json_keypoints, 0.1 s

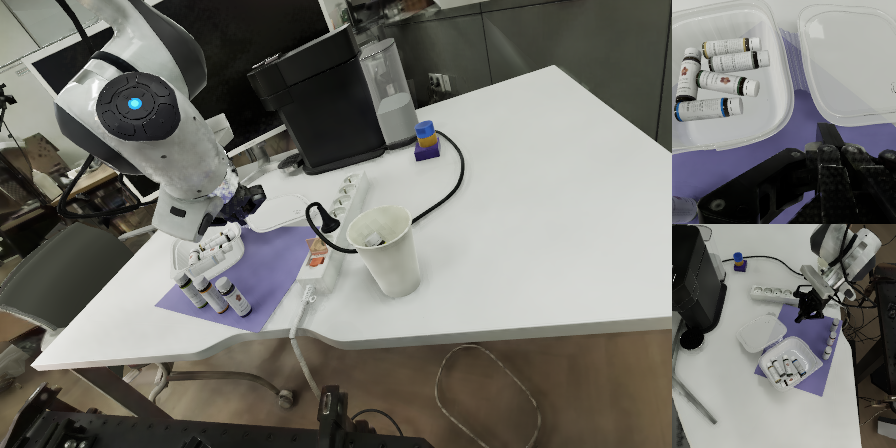R 489 -10 103, 55 43 -72, 52 -85 -10, 1. Camera 38 -423 357, 76 40 -52, 22 -90 -38
{"arm": {"points": [422.2, -61.1, 189.2, 483.0, -1.1, 104.3, 494.1, -19.1, 102.2]}}

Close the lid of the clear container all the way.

{"arm": {"points": [424.4, -88.5, 161.5, 493.0, -28.3, 83.0, 504.9, -45.9, 82.7]}}
